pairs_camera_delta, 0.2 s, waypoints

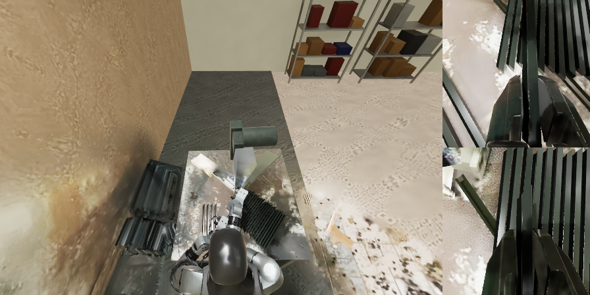R 123 328 1024, 37 17 91, 82 41 -41, 12. L 39 422 952, 49 -11 87, 81 42 -41, 12. Camera 1055, -3 -66 -75

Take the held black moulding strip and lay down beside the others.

R: position x=+0 y=-1 z=-1 rotation rx=+0.0 ry=+0.2 rz=+0.4 grip=+12 | L: position x=+0 y=-1 z=-1 rotation rx=+0.1 ry=+0.1 rz=+0.1 grip=-11
